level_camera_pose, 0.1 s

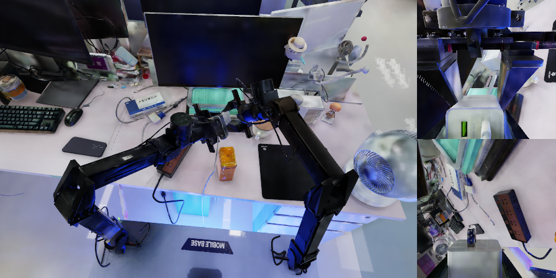R 79 635 531, -62 68 39, 36 69 -62, 43. L 59 622 505, 76 19 63, 35 69 -63, 43. Camera 877, 2 82 57, 100 -3 0
R520659383438568539536569438043 L515655376576519563535569437043

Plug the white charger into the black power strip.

R520659383438568539536569438002 L515656376576520562535568436000
